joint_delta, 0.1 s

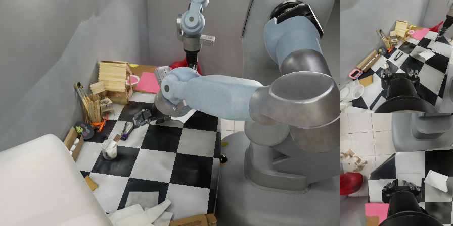R joints -119 -51 48 122 -21 7 -32, 294 -239 19, 0 0 -100, 4 100 0, 29. L joints 94 -1 -44 -130 -60 34 7, 384 205 136, 45 -41 -79, -78 -61 -12, 75. Camera 152 1050 817, 14 -80 -59, -98 -18 0

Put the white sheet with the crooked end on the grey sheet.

R488498502494496495504499 L598766439559365392477491
